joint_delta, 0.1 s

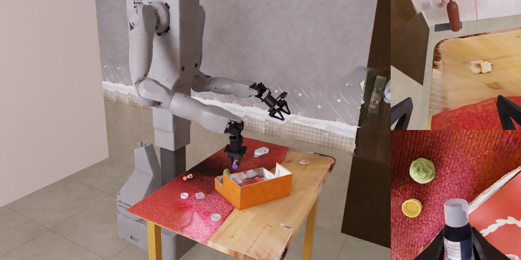R joints -30 -32 53 68 33 -3 70, 563 -190 97, -6 15 -99, 94 35 -1, 27. L joints -6 8 1 -98 1 40 -1, 596 297 228, 78 10 -61, 2 -99 -14, 89. Torso joints -112. Base. Head 0 66. Camera 1401 -1640 884, -56 75 -34, 80 60 0

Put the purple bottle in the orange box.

R467546489395496505473496 B500500500
